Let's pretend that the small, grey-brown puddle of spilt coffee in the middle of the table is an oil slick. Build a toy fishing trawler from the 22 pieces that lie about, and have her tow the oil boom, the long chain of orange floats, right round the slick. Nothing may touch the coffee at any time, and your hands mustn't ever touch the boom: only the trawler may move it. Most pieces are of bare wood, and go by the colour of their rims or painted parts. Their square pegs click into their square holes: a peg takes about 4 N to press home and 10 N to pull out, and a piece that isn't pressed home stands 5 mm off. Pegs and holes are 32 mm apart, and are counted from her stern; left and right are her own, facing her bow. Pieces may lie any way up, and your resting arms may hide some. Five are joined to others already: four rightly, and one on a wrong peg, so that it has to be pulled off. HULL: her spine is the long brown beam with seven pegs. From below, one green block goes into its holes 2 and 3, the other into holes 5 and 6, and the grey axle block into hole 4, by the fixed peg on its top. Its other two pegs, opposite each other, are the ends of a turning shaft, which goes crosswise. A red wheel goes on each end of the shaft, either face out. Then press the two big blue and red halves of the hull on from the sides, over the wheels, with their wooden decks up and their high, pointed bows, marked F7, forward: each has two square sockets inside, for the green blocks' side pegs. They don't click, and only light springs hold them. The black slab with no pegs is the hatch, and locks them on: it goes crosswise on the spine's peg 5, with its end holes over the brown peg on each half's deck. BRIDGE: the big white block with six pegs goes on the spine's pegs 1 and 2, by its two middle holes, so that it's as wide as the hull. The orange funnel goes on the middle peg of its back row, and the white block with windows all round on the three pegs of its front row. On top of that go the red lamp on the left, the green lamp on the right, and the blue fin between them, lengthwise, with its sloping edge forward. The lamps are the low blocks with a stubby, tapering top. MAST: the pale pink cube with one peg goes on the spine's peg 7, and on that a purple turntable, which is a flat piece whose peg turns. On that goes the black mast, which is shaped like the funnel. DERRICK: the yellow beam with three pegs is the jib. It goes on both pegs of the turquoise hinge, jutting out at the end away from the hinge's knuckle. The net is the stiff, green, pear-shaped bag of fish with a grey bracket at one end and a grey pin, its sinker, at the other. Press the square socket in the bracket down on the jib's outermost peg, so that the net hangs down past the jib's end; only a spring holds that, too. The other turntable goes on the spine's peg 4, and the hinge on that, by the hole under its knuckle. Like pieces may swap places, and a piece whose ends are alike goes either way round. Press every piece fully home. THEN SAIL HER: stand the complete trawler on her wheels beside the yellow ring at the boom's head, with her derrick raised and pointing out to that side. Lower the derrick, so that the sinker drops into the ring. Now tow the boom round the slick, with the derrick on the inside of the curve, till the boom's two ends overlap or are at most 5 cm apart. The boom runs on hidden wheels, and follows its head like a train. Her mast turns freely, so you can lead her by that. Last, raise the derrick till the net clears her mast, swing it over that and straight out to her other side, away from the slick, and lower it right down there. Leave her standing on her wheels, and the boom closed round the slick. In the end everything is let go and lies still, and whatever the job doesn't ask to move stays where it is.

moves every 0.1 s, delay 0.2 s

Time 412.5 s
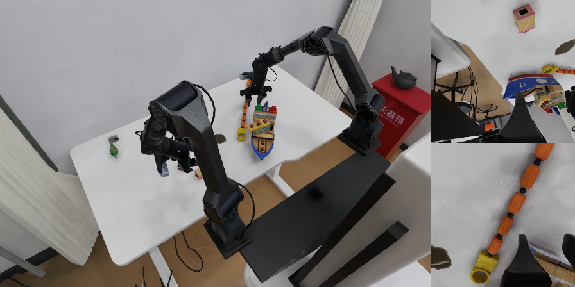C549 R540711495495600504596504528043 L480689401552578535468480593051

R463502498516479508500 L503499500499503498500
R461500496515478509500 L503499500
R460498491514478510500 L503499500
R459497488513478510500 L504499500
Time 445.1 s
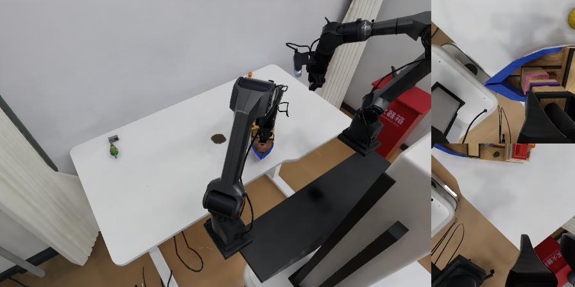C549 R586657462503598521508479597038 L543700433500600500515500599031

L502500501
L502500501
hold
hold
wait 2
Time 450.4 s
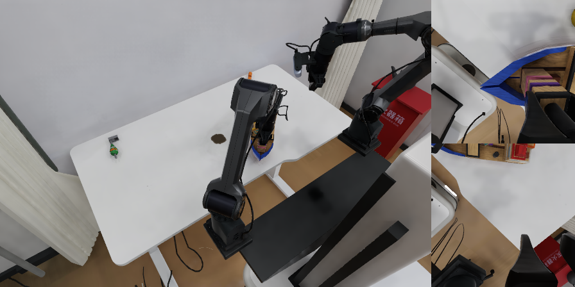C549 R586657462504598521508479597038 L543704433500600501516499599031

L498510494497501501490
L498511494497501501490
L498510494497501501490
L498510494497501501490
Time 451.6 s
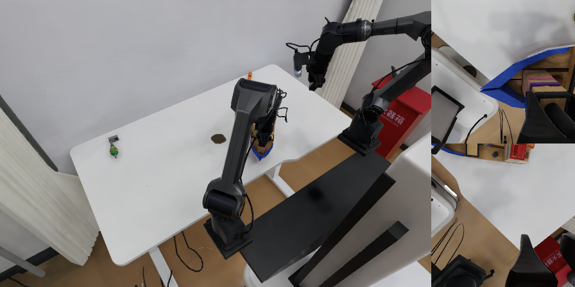C549 R586657462504598521508479597038 L543705433500600501517499598031

L499504496
L499504496
L499503496
L499503496
L499504496
L499504496
L499503496
L499503496
L500500499500500501490
L501496502501500500490
L501497501501500500522
L501497501501500500522
L501497501501500500518
L503493505
L504491507503500499500
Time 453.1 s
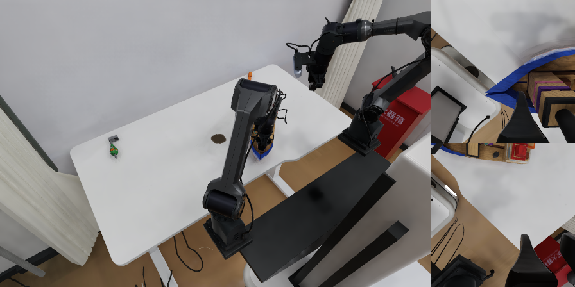C549 R586657462504598521508479597038 L542707431499600499517501598051

L504491507503500499500
L504492507
L504492506
L504493505
L503495503
L502498501
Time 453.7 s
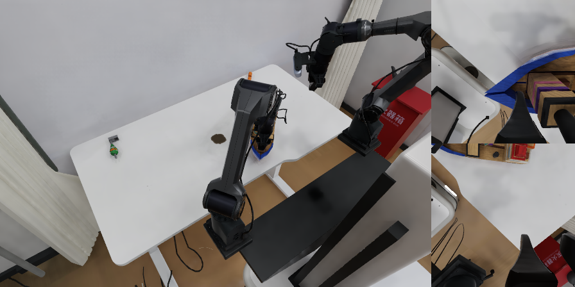C549 R586657462504598521508479597038 L542706432499600500517500599052

hold
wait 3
L500491500
L500483500
L500465501500501500509
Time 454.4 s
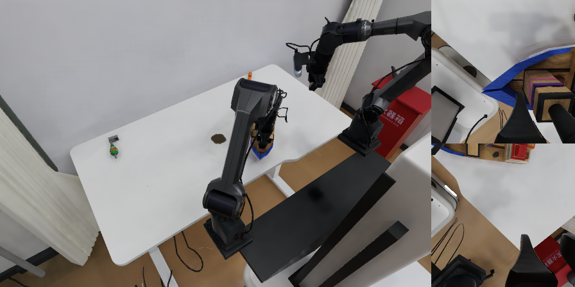C549 R586657462504598521508479597038 L543705433500600501517499598052

L500452502500501500509
L489447510500504499500
L479448518500507497500
L469469523501509497500
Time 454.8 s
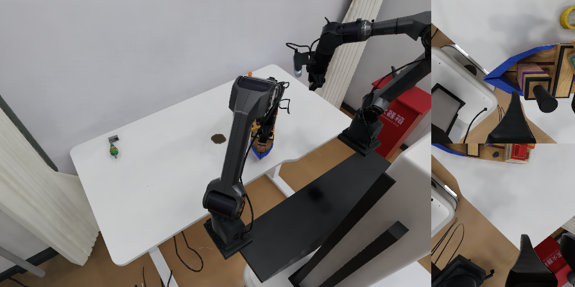C549 R586657462504598521508479597038 L543693434499600502518498598060

L465489525501509496500
L464503526501509496500
L476506518500507497500
L475512516500507498500
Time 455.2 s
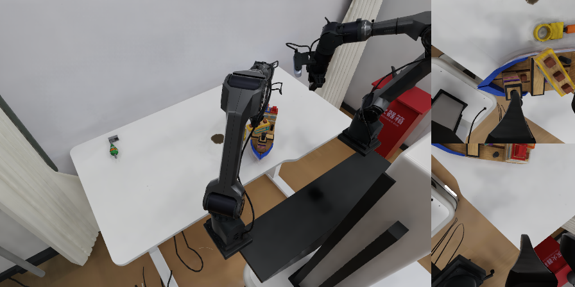C549 R586657462504598521508479597038 L535682441502600504525496597060

L472516516501507498500
L466518520502508498500
L474515517502506498500
L473514518503506498500
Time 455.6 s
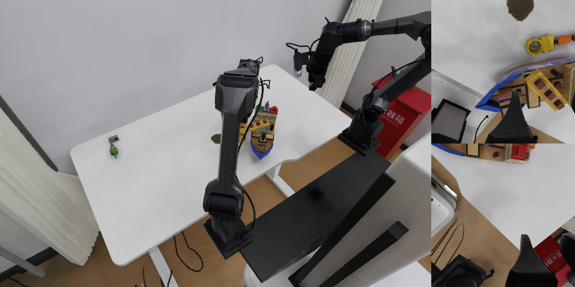C549 R586657462504598521508479597038 L526683447505600505534494594060

L470515519504507498500
L464517522505507498500
L472514517504505498500
L471514516504505499500
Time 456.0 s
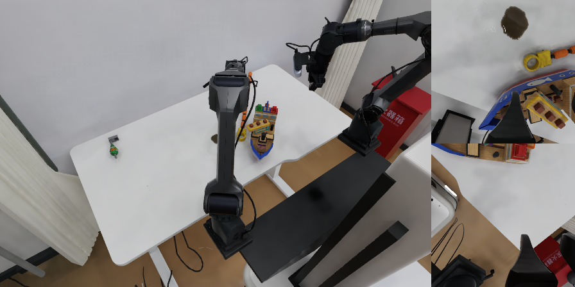C549 R586657462504598521508479597038 L515687452507600507542491590060

L468514516505506499500
L461516517506507499500
L469514514504505499500
L468514512504505500500
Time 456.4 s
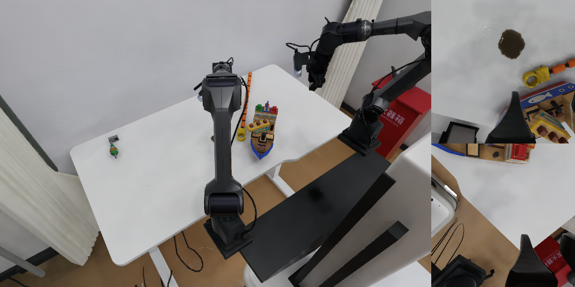C549 R586657462504598521508479597038 L507690456508599510547488588060

L466514512505505500500
L460515513506506500500
L468513511505505500500
L466513509505504501500
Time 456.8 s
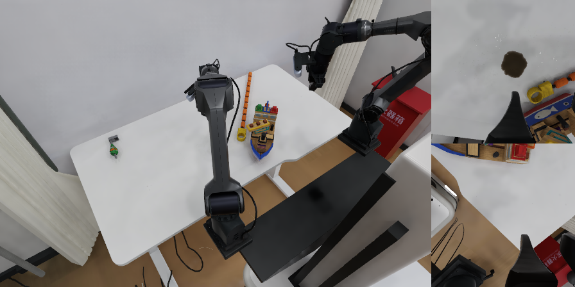C549 R586657462504598521508479597038 L494693460509599513553484583060

L464514508505505501500
L458515509506506502500
L467513507505504501500
L466512505505504502500
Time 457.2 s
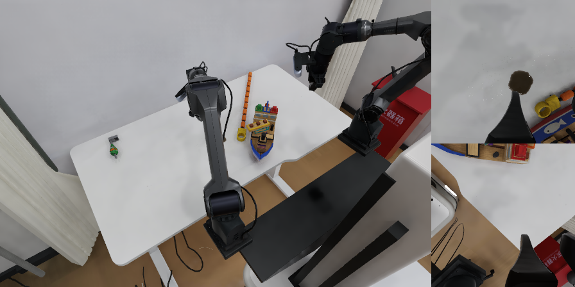C549 R586657462504598521508479597038 L483696462509598517559481579060

L463513505505504502500
L457514505506505503500
L466512504505504502500
L464512502505504503500
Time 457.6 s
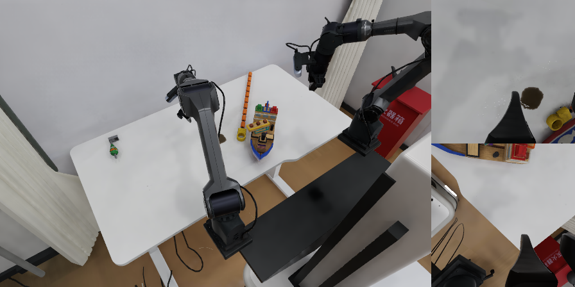C549 R586657462504598521508479597038 L473699463508598520564480574060

L462512501505504503500
L457514500506505504500
L466512500505503503500
L464512498505503503500
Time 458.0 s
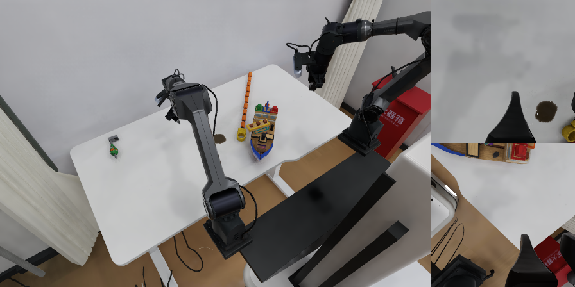C549 R586657462504598521508479597038 L461701462506597524569479569060

L461512497505503504500
L456513496505504505500
L465511497504503504500
L464511494504503504500
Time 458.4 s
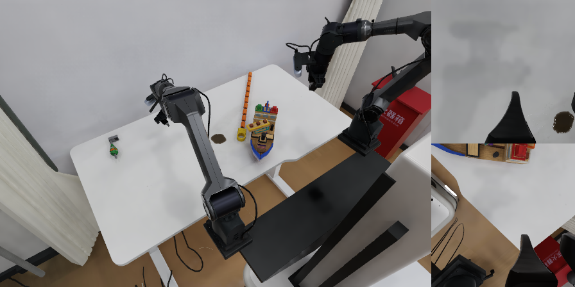C549 R586657462504598521508479597038 L450704461504596527573479565060

L461511492504503505500
L456512491505504506500
L465511493504502504500
L464511491504502505500
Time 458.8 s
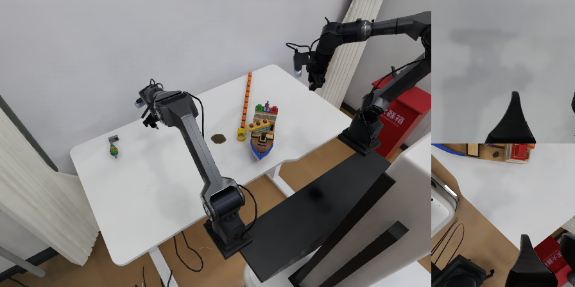C549 R586657462504598521508479597038 L439706458501595530577480561060

L461511489504502505500
L458512488504504506500
L467510491503502505500
L465510487503502506500
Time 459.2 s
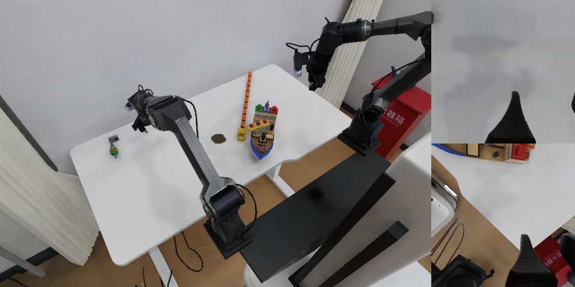C549 R586657462504598521508479597038 L428709455498594533580482557060

L462510485503502506500
L458511483503503507500
L466510486503502506500
L465510484503501506500
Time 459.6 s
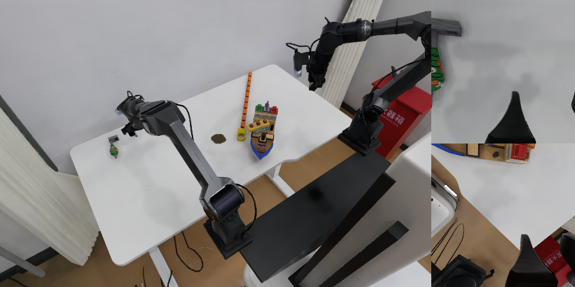C549 R586657462504598521508479597038 L418711450494594535584486553060

L463510482502502507500
L460511479502503507500
L468510483502502506500
L469509482502501506500
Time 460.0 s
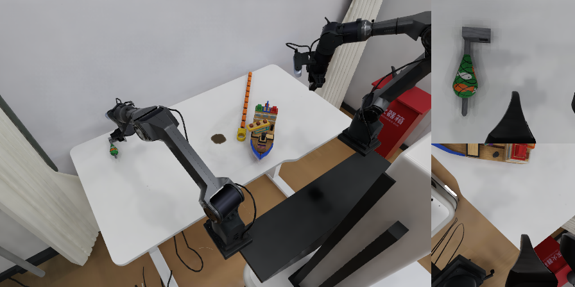C549 R586657462504598521508479597038 L408713445490593536587490549060

L471509482502500506500
L473508484502501506500
L475508485502500505500
L478507486501500504500
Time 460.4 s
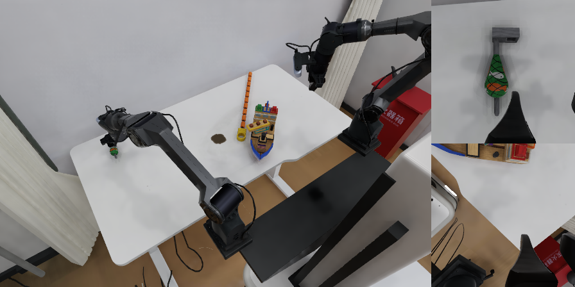C549 R586657462504598521508479597038 L400714440486592537588494547060

L482506489501499503500
L485506491501499503500
L487506492
L487507492501499502500
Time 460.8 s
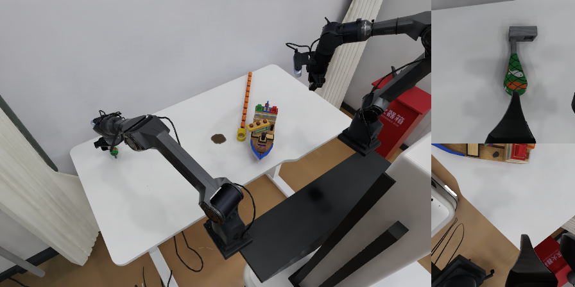C549 R586657462504598521508479597038 L394715436483591538589498545060

L487507492501499503500
L487506491501499503500
L488506492
L490506493
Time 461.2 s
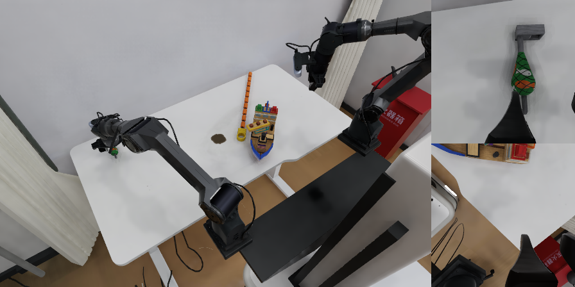C549 R586657462504598521508479597038 L392716434482591537590500544060

L492506495
L494505497
L494505497
L494505497
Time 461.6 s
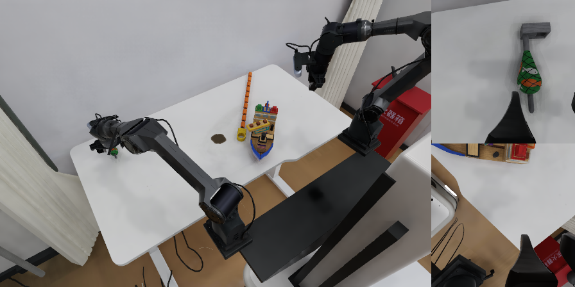C549 R586657462504598521508479597038 L391716433481591537590501543060

L495505497
L495504497
L497502498
L499501499
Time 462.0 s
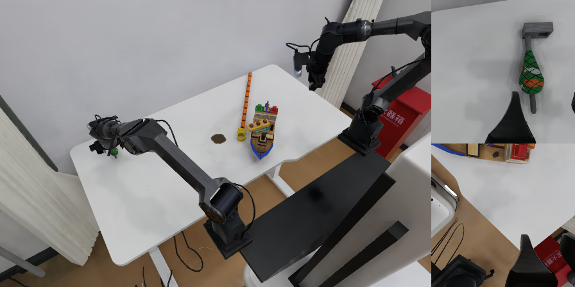C549 R586657462504598521508479597038 L390717433481591538590501544060

hold
hold
hold
L499507503
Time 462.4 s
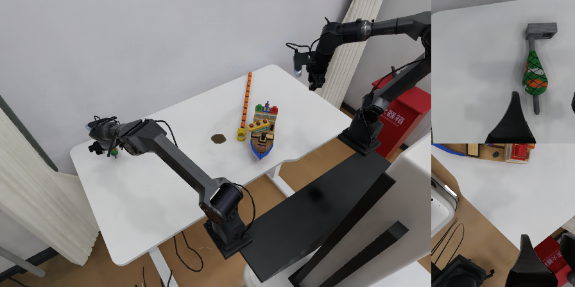C549 R586657462504598521508479597038 L389717432480590538589501545060

L498514506
L497518508501499499500
L497517507
L499515507
L500511507
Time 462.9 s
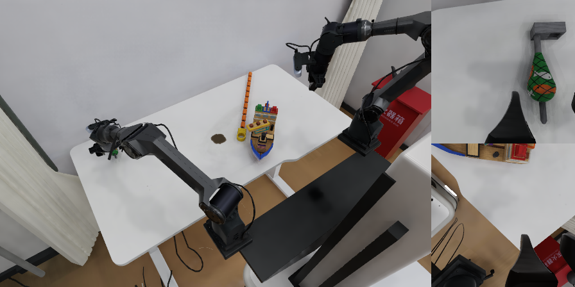C549 R586657462504598521508479597038 L388722433479590539589501546060

L502509506
L503508506
L503508506
L504508507
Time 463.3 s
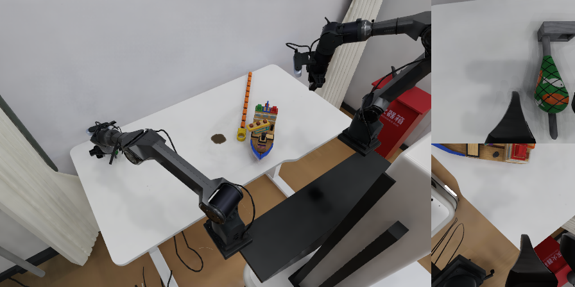C549 R586657462504598521508479597038 L386725435478589540588501547060

L504507506
L505505505
L505502503
L505501502
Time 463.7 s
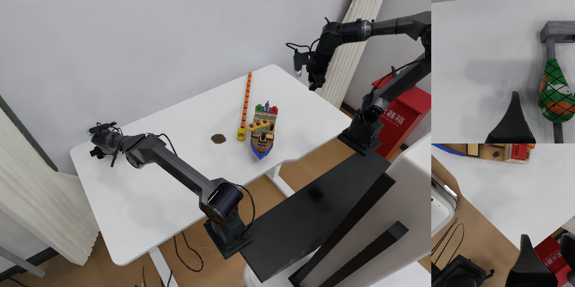C549 R586657462504598521508479597038 L385728436478589540588500547060

L505500502
L505500502499501499460
L505500503499501499460
L504500502499501499460
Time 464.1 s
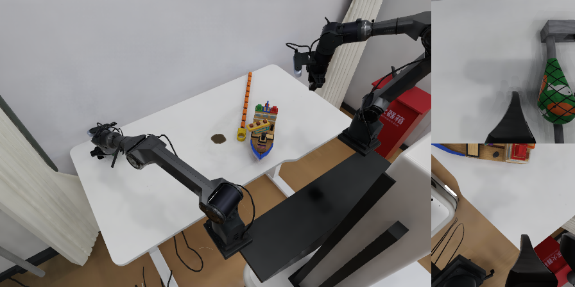C549 R586657462504598521508479597038 L385729436479589540588500547053

L503499501499501500466
L502500501499500500466
L501500501499500500466
hold
